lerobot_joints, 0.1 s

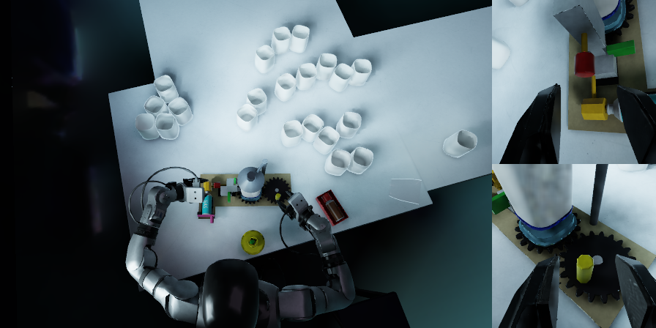R joints -11 -48 8 -10 37 23 28, 317 -151 93, 67 59 -45, 67 -75 0, 41. L joints -48 61 -32 13 -14 -5 -59, 349 120 130, 32 -70 -64, -89 -1 -45, 42. Camera 77 -22 1150, 33 0 -94, -1 -100 0
{"right_j1.pos": -11.2, "right_j2.pos": -48.3, "right_j3.pos": 8.2, "right_j4.pos": -9.7, "right_j5.pos": 37.3, "right_j6.pos": 23.1, "right_j7.pos": 28.1, "right_grip.pos": 51, "left_j1.pos": -48.1, "left_j2.pos": 60.9, "left_j3.pos": -31.7, "left_j4.pos": 13.4, "left_j5.pos": -13.6, "left_j6.pos": -4.8, "left_j7.pos": -59.1, "left_grip.pos": 53}

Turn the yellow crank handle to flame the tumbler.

{"right_j1.pos": -10.5, "right_j2.pos": -48.4, "right_j3.pos": 8.1, "right_j4.pos": -9.8, "right_j5.pos": 36.9, "right_j6.pos": 23.2, "right_j7.pos": 28.0, "right_grip.pos": 51, "left_j1.pos": -48.1, "left_j2.pos": 60.9, "left_j3.pos": -31.7, "left_j4.pos": 13.4, "left_j5.pos": -13.6, "left_j6.pos": -4.8, "left_j7.pos": -59.1, "left_grip.pos": 52}
